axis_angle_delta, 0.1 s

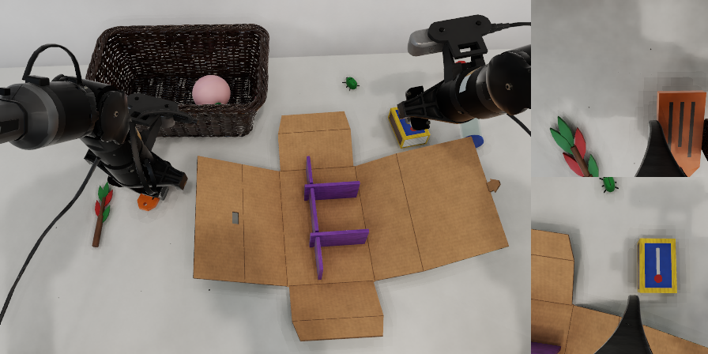R 407 -207 111, 48 8 -87, 17 -98 0, 62. L 337 208 39, 10 -3 -99, -33 -94 -1, 29. Camera 6 11 625, 50 4 -86, -1 -100 -5

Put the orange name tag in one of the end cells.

right position: 0.0 0.0 0.0; rotation: -0.23 0.83 0.50 0.1; gripper: 6.2
left position: -0.6 -3.9 6.3; rotation: -0.02 -0.37 -0.93 9.0; gripper: 2.3
